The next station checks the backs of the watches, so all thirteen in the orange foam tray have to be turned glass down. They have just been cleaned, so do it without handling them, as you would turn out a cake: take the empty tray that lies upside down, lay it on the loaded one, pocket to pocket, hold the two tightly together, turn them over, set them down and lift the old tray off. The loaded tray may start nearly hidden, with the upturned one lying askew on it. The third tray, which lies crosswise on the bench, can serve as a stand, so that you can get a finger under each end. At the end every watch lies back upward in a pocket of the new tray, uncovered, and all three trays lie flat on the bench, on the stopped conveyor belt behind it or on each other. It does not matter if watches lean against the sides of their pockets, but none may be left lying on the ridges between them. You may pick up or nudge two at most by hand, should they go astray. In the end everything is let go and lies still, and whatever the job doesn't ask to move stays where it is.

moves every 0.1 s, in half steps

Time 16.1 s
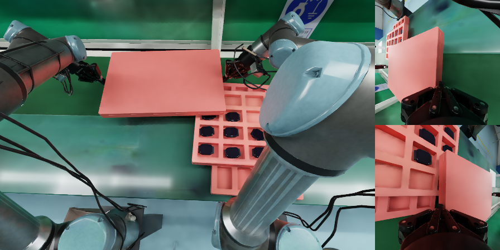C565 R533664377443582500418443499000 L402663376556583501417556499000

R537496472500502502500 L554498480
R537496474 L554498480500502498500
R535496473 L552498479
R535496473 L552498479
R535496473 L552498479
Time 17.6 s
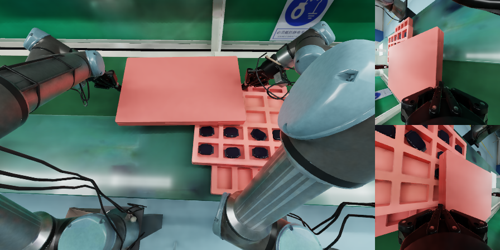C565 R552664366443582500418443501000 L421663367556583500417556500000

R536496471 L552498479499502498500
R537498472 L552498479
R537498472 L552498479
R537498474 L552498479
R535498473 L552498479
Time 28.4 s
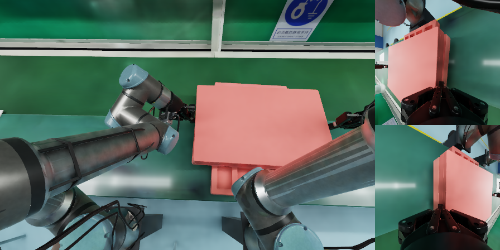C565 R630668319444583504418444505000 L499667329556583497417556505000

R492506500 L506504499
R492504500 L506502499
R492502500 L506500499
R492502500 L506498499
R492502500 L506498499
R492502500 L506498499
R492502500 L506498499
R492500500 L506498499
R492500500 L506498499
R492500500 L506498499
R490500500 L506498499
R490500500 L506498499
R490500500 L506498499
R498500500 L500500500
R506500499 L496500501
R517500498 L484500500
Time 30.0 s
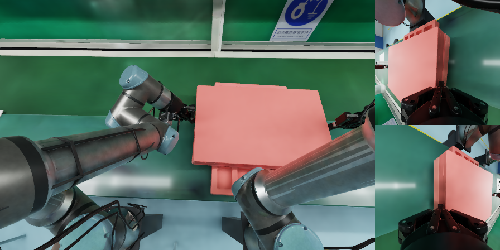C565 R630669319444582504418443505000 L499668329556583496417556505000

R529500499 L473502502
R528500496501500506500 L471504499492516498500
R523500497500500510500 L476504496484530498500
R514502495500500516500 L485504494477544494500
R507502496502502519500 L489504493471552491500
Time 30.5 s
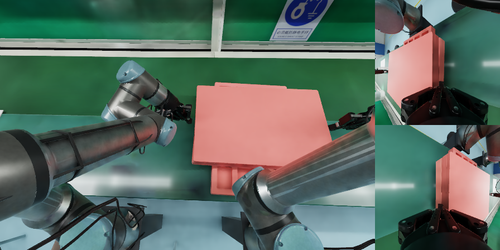C565 R633669319440580504420440505000 L496668328556582486419558511000

R503502497501502521500 L493504494469554484500
R503502497501502521500 L495502495466552478500
R501502496501500523500 L495500495467548467500
R501504496503500523500 L497500495466544461500
R501504496503500523500 L497500495466538453500
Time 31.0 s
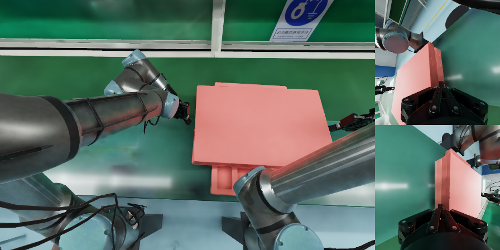C565 R633670319431572504428431505000 L495669327558570457431570521000

R501504496503500523500 L499498496467532449500
R501502496503500521500 L499498498470524444500
R501502496501500521500 L498498500471516440500
R501502496501500521500 L500500500476508437500
R501502496501502521500 L500500502478500435500
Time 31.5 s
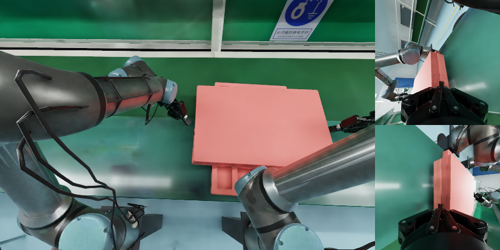C565 R632670318423564505436423505000 L494668326568543440458589516000

R501502496503502523500 L500500502482490436500
R501502496503502523500 L499500504484482437500
R501504496503500523500 L499502504490472440500
R501504496503500523500 L499502506495464443500
R501504496501500523500 L499504506502454449500
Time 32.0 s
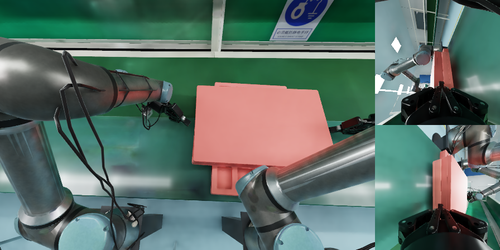C565 R632671318417555506445417504000 L494668326581516443485599507000

R501502496501500521500 L497506505504448456500
R501502496501500521500 L499506506505440470500
R501502496501500521500 L498506508504436482500
R501502496503502523500 L498508508504432493500
R501502496503502523500 L498508508503432497500
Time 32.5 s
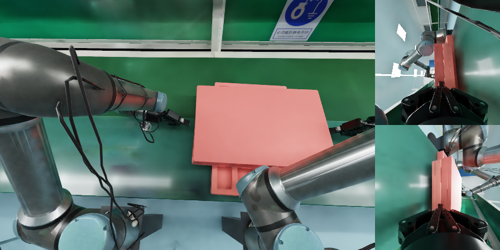C565 R632672317411544506456410504000 L494668326596501473502600508000

R501502496503502523500 L498508508497434505500
R501502496503500523500 L496508507491436512500
R501504496502500519540 L499508504490454516540
R500504498501500515540 L500510502490470518540
R496504499501500513540 L504514501493484523540
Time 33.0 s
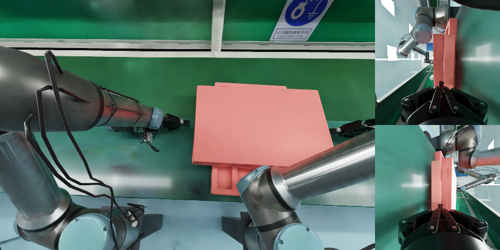C565 R632672316406534507466406503006 L494669327600506501494600504005

R494504501501500513540 L508516500492494525540
R494504501501500513540 L510516500494502525540
R492504500501500513540 L513514499494508523540
R494504501502500511540 L511514498497512522540
R494504501502500511540 L511514498498514518540
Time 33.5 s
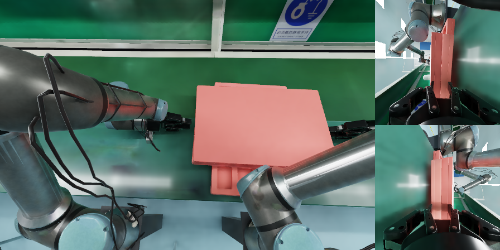C565 R631673317404528507472404503056 L496671327598518500482598501051

R490502500502500509539 L513514497498514516540
R487502501502500509525 L515512497497514514530
R477502501501500506511 L525510498498512510515
R469502503501500504508 L533508498499508506507
R460502503 L542506498499504504505
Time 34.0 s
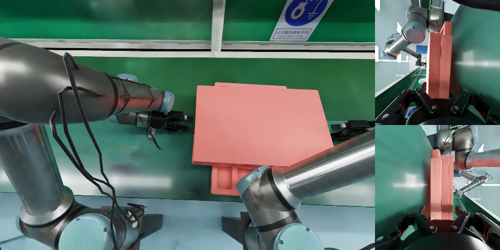C565 R628674317403524507476403502088 L499673326597524493476597502087

R456500504 L546504496
R454498504 L548504497
R452498505 L548502495
R452498505 L548502495
R454498504 L548502497
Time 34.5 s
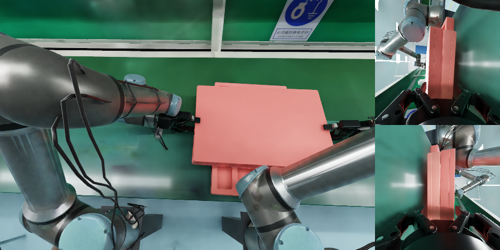C565 R621674317403524507476403502088 L506673326597525493475597502087

R467498502 L535502498
R477494503503500507500 L525498500502500492500
R485490501505500515500 L516492500502502484500
R496484501509500525500 L504486499504502472500
R504480501511500533500 L498482500506502465500
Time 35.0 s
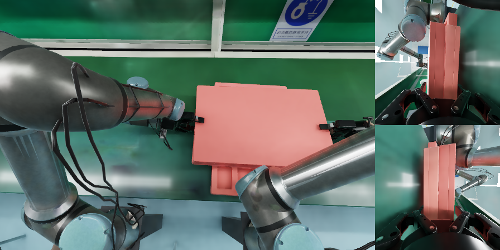C565 R617673317402519507481402500088 L510673326598519493481598503087

R510478500512500538500 L490480500505502462500
R515478499512500538500 L487480501505502460500
R513482499510500529460 L488484499505502470460
R510488500508500520460 L492490498503502480460
R506492499504500511460 L494494499502500490460
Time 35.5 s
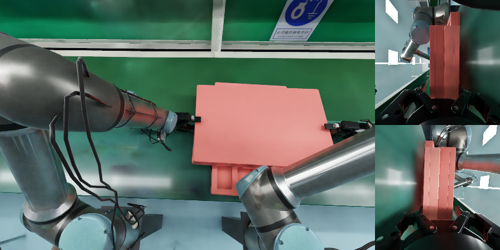C565 R619671318400502508498400495082 L508670326600502492499600506083

R504496499503500507490 L496498499
R502496499501500502460 L498500500500500498460
R500496498501500502460 L500502500500500498460
R500498498500500500460 L500502502500500500460
R500498500500500500460 L500502502500500500460
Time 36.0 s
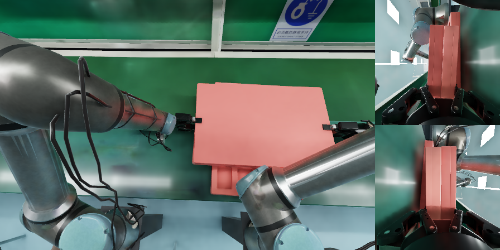C565 R619670317400500508500400494066 L508669326600500492500600506067

hold
hold
hold
hold
R500488500 L500488500
R500476500 L500476500
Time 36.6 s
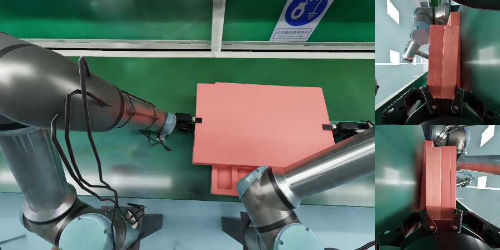C565 R619670317400500508500400494066 L508670326600501492500600506067

R500464500 L500464500
R500456500 L500454500
R500452500 L500450500
R500462500 L500460500
R502472500 L500472498
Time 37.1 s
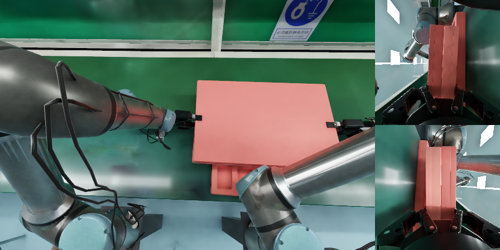C565 R619665317400500508500400494067 L508665326600501492500600506067

R502484500 L500482498
R502490500 L500490498
R502496500 L500492500
L502494500
L502496500
L502496500
L502496500
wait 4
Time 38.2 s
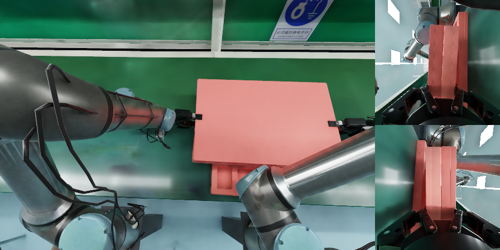C565 R619662317400500508500400495067 L508662326600501492500600506067

hold
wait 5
R498494500508500500490 L499496498508500500490
R498488500516500500490 L499490498517500498490
R498476500529500499490 L499478498527500498490
R498466500537500499490 L498468500538500497490
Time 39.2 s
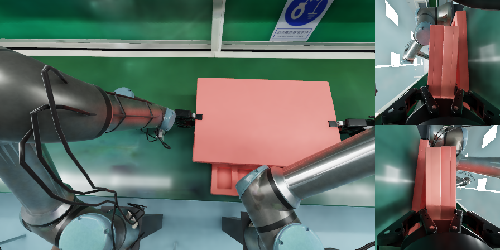C565 R619662317400500508499401490067 L508661326600500492500599511067

R500458500542500498490 L500460500542500498490
R500452500544500498490 L500456500542500496490
R500450500542500498490 L500454502542500498490
R500448502542500498490 L500452502542500498490
R500448502542500498490 L500452502540500497490
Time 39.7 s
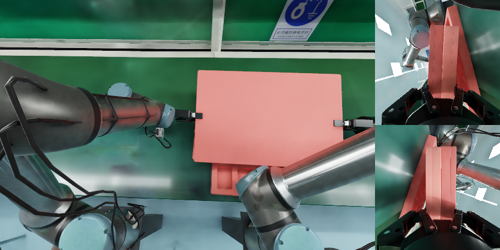C565 R619656317400500508497405469067 L508655326600500492502595532067

R500448502540500497490 L500452502540500497490
R499446504542500498490 L501452504542500498490
R499448506544500498490 L501450506542500496490
R500448508544500498490 L500452508544500496490
R500448508546500496490 L500452510546500496490
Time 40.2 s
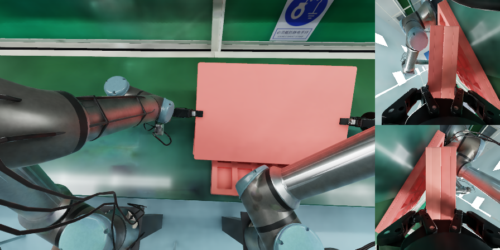C565 R619648318400500508496416447067 L508647326600500492504584554067

R500448510548500497490 L500452510548500497490
R500448510552500496490 L499452512552500496490
R499448512556500497490 L499452512557500495490
R499452514561500496490 L501454515561500496490
R501454515564500497490 L500458516565500495490
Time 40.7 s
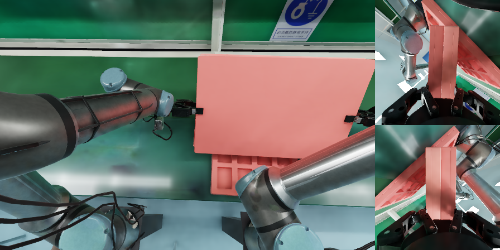C565 R619641319400500508494431427067 L508641328600500492506568573067

R501460515567500495490 L500464516567500495490
R500464516569500496490 L500468516567500495490
R500472516569500496490 L500476516569500494490
R500478516569500496490 L500482518569500494490
R500484516569500496490 L500488518569500494490
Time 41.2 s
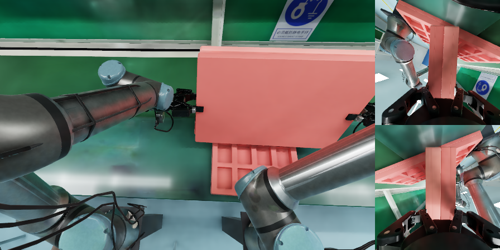C565 R620636322400500508493465407067 L509636330600500492507535593067

R500490516569500496490 L500494518569500494490
R500494516569500496490 L500498516569500496490
R500498516569500496490 L500500516569500496490
R500498516569500496490 L500502516569500496490
R500500516569500496490 L500502516569500496490
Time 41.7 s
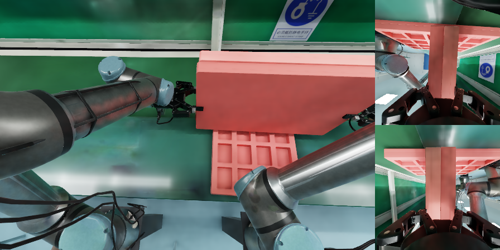C565 R620635324400501508492501400067 L509635333600500492508499600067

R501500515569500496490 L500502516567500493490
R499500512569500496490 L501504515567500493490
R500504510569500496490 L500506510567500493490
R500506508569500496490 L500510508569500496490
R499512506569500496490 L499516506569498496490
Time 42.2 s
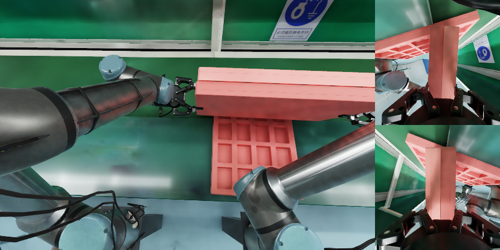C565 R620636326400501508493536407067 L509635334600500492507463593067

R499518504569500496490 L499520504569498496490
R500526502569500496490 L499528504569500496490
R500532500569500496490 L500536502567500495490
R499538498566500497490 L500542500565500495490
R499544498564498497490 L498546500563500494490
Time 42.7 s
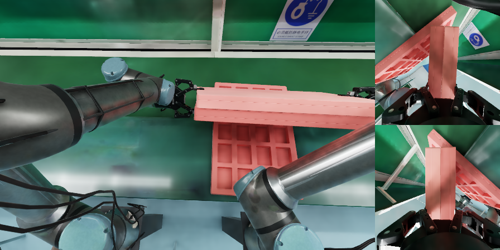C565 R620640326400501508494567426067 L509639335600500492506433574067

R499546496561498496490 L499550498561500496490
R499548496556500497490 L499552496557500495490
R499550496552500496490 L499554496552500496490
R499550494548500497490 L499554496548500497490
R499550494546500498490 L499554494546500496490
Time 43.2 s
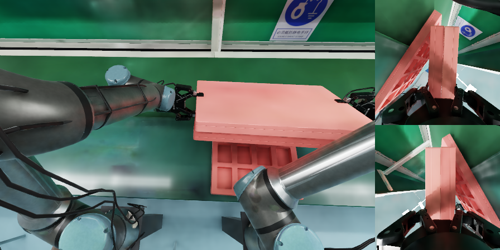C565 R620646326400501508496585447067 L509646335600500492504415553067

R500550492544500498490 L499552494544500498490
R498550491542500498490 L499552494542500498490
R498550491539500499490 L499552494540500497490
R497550493535500498490 L499554494535500498490
R499550494531500499490 L499552494531500497490
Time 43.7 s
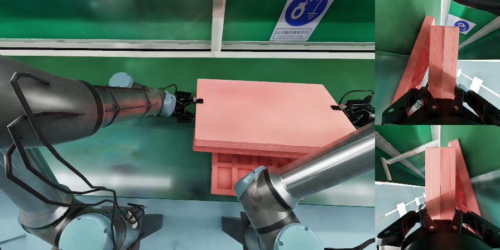C565 R620653325400501508498594467067 L509653334600500492502405533067

R499548494527500498490 L499550494527500498490
R499544494523500499490 L499548496523500497490
R499540496521500499490 L499544496521500499490
R499536496518500500490 L499540496517500498490
R499530496514500501490 L499532498515500499490
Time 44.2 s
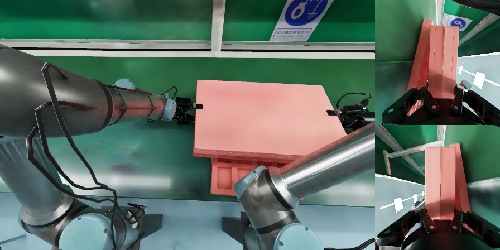C565 R620660325400501508499598481067 L509660333600500492501402519067

R499528496512500501490 L499530498513500499490
R499526496512500501490 L499528498510500500490
R499524496510500500490 L499526498510500500490
R499522496510500500490 L499524498510500500490
R499520496510500500490 L499524498508500500490
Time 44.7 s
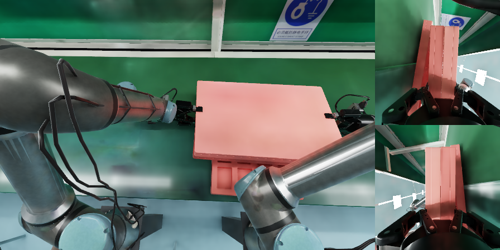C565 R620664324400501508500599487067 L509664333600500492501401512067

R499518498508500500490 L499522498508500500490
R499518498508500500490 L499522498506500499490
R499516498506500501490 L499520498506500499490
R499514498506500501490 L500518498
R500514498 L500516498504500499490
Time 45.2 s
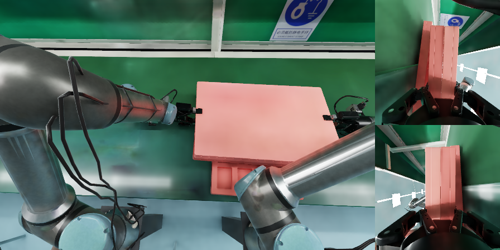C565 R619667324400501508500600491067 L509666333600500492500400508067

R500512498506500501490 L500514498
R499510498 L500514498504500501490
R499510498 L500514498
R499510498504500501490 L499512498504500501490
R499508498 L499514498
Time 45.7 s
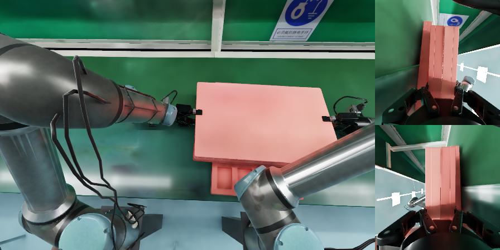C565 R620668324400501508500600494067 L509668332600500492500400506067

R499508498504500501490 L500512498504500501490
R499508498 L500512498
R499508498504500501490 L500512498504500499490
R499508498 L500512500
R499508498504500501490 L500512500
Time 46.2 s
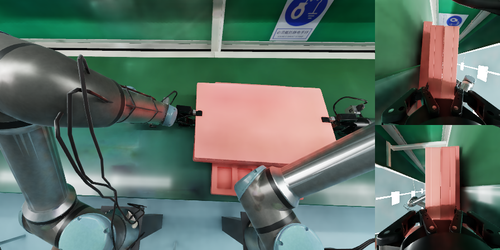C565 R620669324400501508501600496067 L509669332600500492500400504067

R499510498 L500512500502500499490
R499508498 L500508500
R499506498501500502521 L498508500502500500521
R499504498501500502521 L498506500500500500521
R498502500501500502521 L498504500500500502521
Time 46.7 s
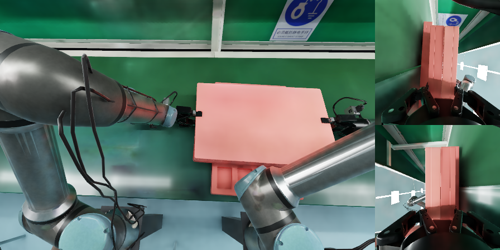C565 R620670323400501508501600497067 L509670332600499492499400502067

R498500500500500502521 L500504500500500502521
R498500500500500502520 L500502500500500502520
L500502500500498500505
hold
hold
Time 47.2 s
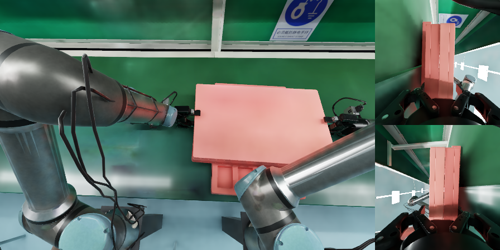C565 R619670323400500508500600497088 L509670332600500492500400502088

hold
hold
hold
hold
hold
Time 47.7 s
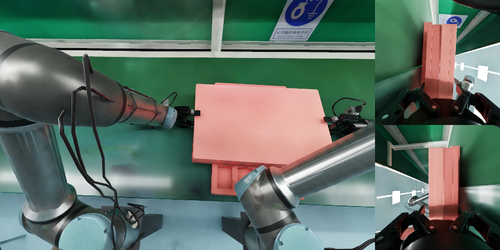C565 R619670323400500508499600497088 L509670332600500493500400503088

hold
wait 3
R498502500499500494500 L502502500501502506500
R496506499501500488500 L504504501502502511500
R492512500501500478500 L508510500503502521500
R490516500502500467500 L511516498505500530500
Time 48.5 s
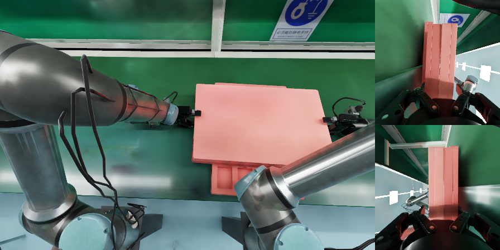C565 R619671323400503508502600497088 L509671332600502492503400502088

R487518501500498463500 L513520499508500537500
R489520502501498459500 L511520498507500541500
R504514499502498467500 L496516499507500532500
R519510498502500476500 L480512499505502524500
R528504496501500486500 L471508501503502515500
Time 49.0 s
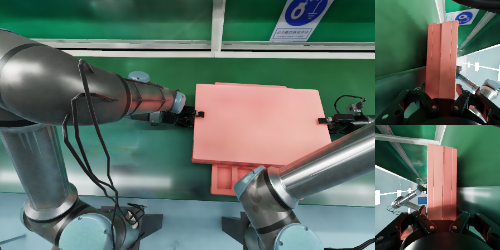C565 R619674323403521508521598498088 L510673332597521492521402498088

R536502496500500492500 L462506503502500509500
R542500496 L456504504
R546498495 L452504503
R548500495 L450502503
R548500495 L450502503
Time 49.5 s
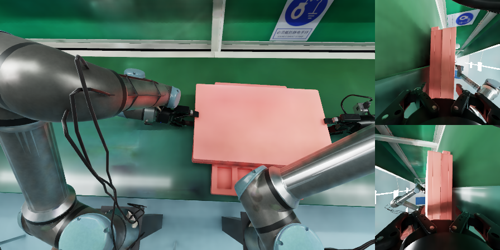C565 R625674323403524508524597498088 L503673332597524493524403497088

R546498495 L454502504
R542498496 L458502504
R536498496501500496500 L466498504484492496500
R530498497500500492500 L472494504471484491500
R526498496499500487460 L479488503458478486460
